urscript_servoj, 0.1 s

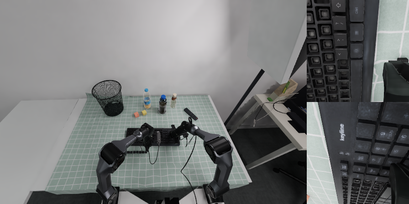R joints 19 107 -64 37 39 77, 343 -87 38, 12 41 -90, -98 -7 -17, 0. L joints -40 108 -75 1 63 52, 272 81 55, -3 3 -100, -100 4 4, 13. Camera -85 46 918, 67 -1 -74, -3 -100 0
servoj([0.3299, 1.8718, -1.1214, 0.6411, 0.6798, 1.3477]) # right
rq_move(255) # right
servoj([-0.6933, 1.8810, -1.3007, 0.0202, 1.0955, 0.9074]) # left
rq_move(221) # left

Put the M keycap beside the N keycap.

servoj([0.3223, 1.9040, -1.0824, 0.6138, 0.6766, 1.3460]) # right
servoj([-0.7556, 1.8487, -1.1570, 0.0192, 0.9650, 0.8420]) # left
rq_move(255) # left
